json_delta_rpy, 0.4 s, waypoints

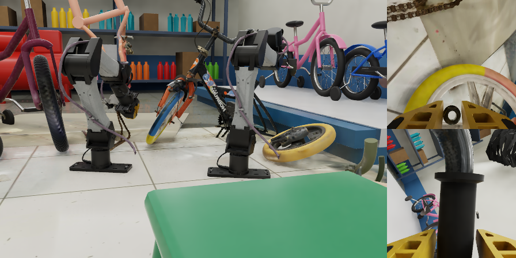R 483 -350 453, 91 13 39, -31 -40 86, 35. L 305 201 139, 67 -13 -73, 70 -22 68, 15. Camera -1040 -187 361, 97 10 -20, 10 -99 1

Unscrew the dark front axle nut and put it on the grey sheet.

{"right": {"position": {"x": -64.2, "y": 7.9, "z": 27.3}, "rotation": {"roll": -10.8, "pitch": 7.4, "yaw": -21.5}, "grip": 0.00}, "left": {"position": {"x": 6.1, "y": 128.2, "z": -24.7}, "rotation": {"roll": 13.0, "pitch": 6.2, "yaw": 0.2}, "grip": 0.00}}
